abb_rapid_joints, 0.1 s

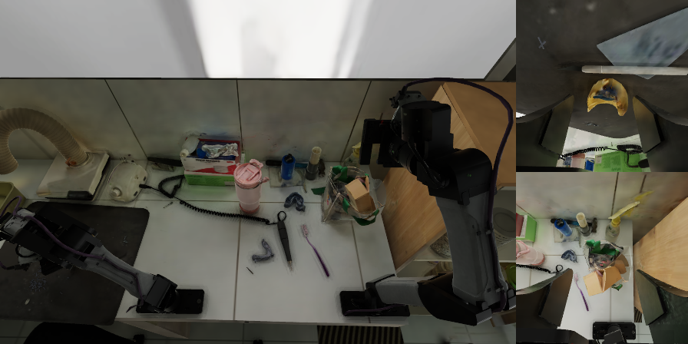R joints 21 76 116 -76 17 11, 276 -254 424, 83 -1 -55, 0 -100 1, 87. L joints 69 121 87 -57 -2 -52, 151 644 27, -5 0 -100, 85 52 -4, 80. Camera -159 34 956, 57 1 -82, 1 -100 -1
T_ROB_R: MoveAbsJ [20.5,76.2,116.5,-75.9,17.5,11.2], vmax, fine, tool0;
T_ROB_R: g_MoveTo 87.0;
T_ROB_L: MoveAbsJ [68.9,120.6,86.8,-57.1,-2.4,-52.5], vmax, fine, tool0;
T_ROB_L: g_MoveTo 79.9;

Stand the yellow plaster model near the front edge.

T_ROB_L: MoveAbsJ [68.8,120.6,86.4,-54.4,-2.2,-51.1], vmax, fine, tool0;
